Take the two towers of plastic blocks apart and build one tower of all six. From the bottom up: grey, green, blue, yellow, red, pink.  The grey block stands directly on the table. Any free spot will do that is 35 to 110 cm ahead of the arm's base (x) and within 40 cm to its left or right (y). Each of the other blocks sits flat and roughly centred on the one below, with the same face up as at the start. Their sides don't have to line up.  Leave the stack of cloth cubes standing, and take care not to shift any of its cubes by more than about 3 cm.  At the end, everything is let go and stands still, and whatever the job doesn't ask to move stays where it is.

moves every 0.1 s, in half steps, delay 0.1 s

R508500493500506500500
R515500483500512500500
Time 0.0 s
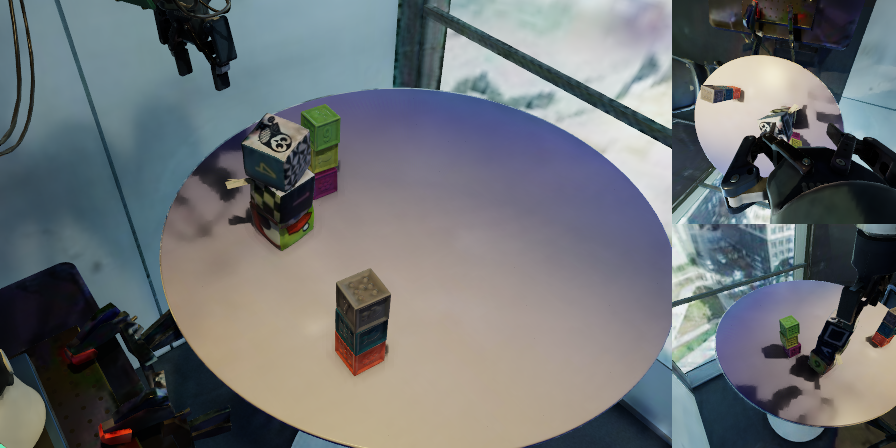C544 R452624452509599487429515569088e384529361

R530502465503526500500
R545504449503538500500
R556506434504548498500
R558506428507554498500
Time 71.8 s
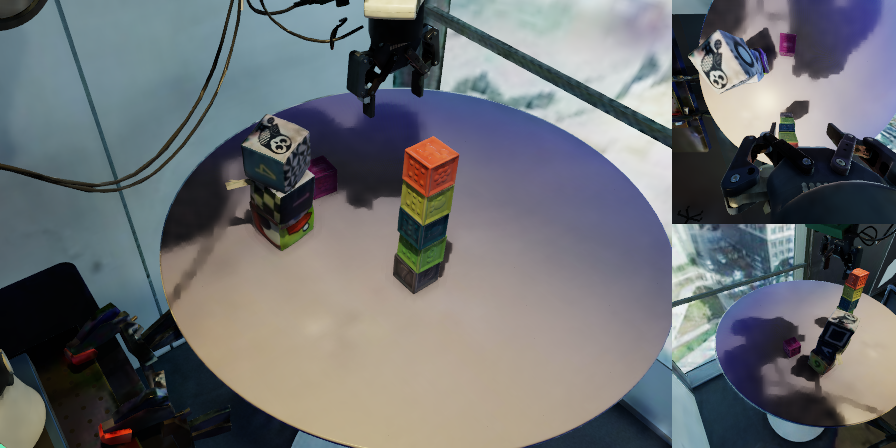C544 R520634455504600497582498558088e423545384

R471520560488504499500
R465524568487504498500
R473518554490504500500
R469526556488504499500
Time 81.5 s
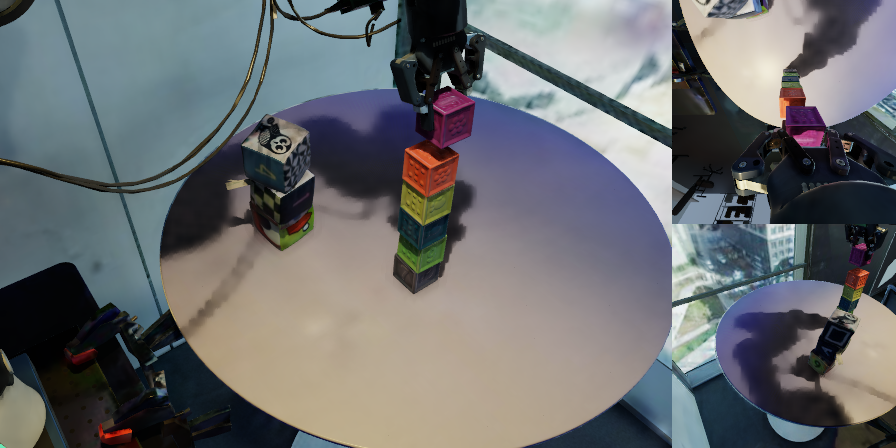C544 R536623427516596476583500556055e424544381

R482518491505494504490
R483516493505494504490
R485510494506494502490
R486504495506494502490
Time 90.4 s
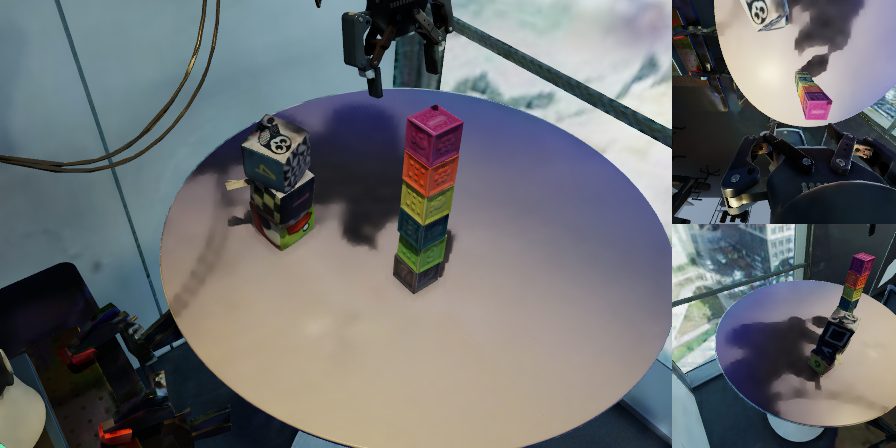C544 R521606420516597479581499559088e409534370

R497498498
hold
hold
hold
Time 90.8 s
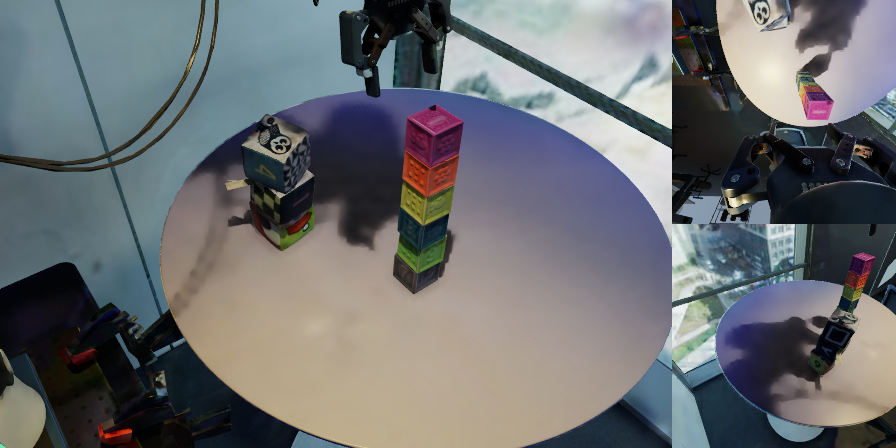C544 R521606420516596479581500559088e409534370

hold
hold
hold
hold
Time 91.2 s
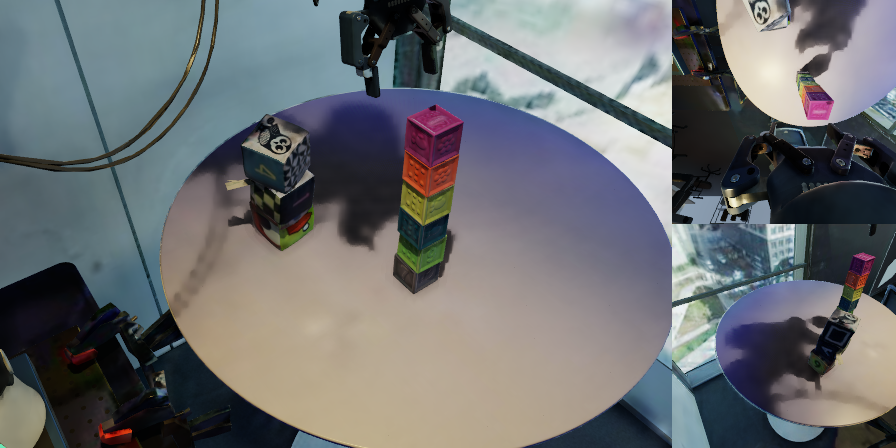C544 R521606420515596479581500559088e409534370

hold
hold
hold
hold
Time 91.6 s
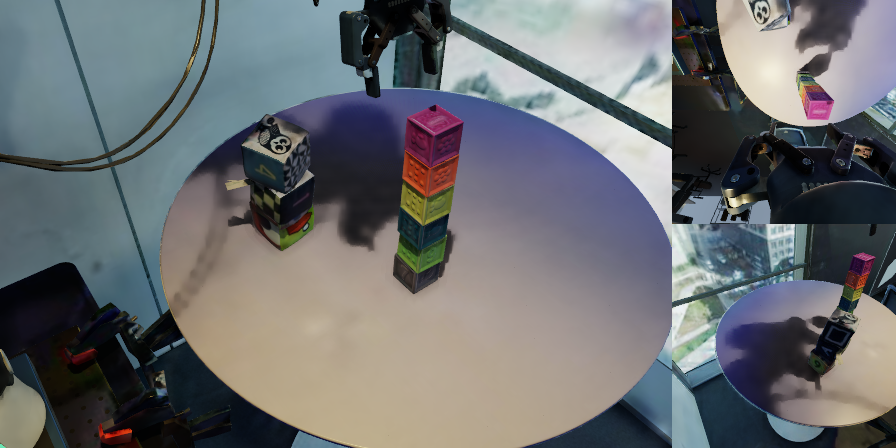C544 R521606420515596479581500559088e409534370

hold
hold
hold
hold
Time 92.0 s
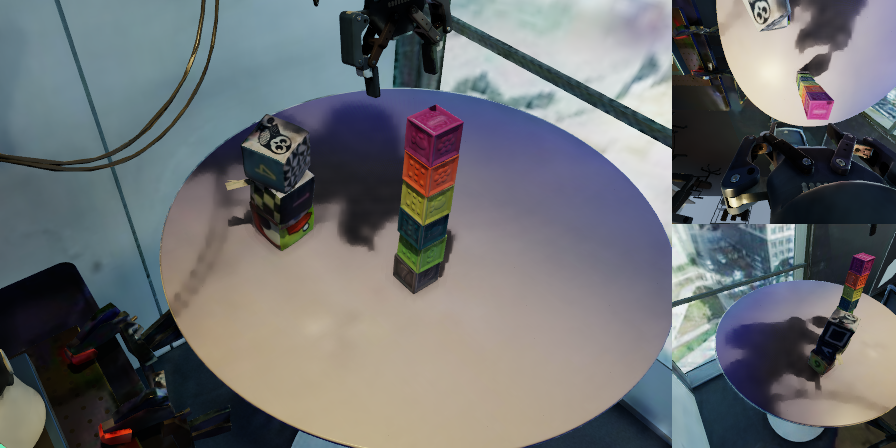C544 R521606420515596479581500559088e409534370

done
